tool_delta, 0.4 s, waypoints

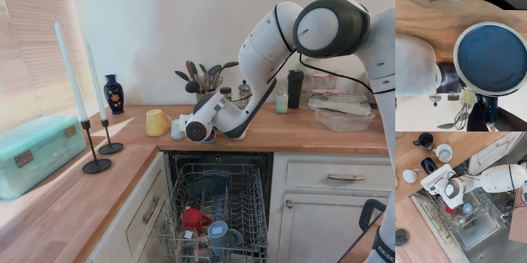R 21 338 986, 14 19 97, -99 -1 14, 11. Camera 446, -2 38 92, 100 6 0

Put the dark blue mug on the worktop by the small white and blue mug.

R503497509501500500489
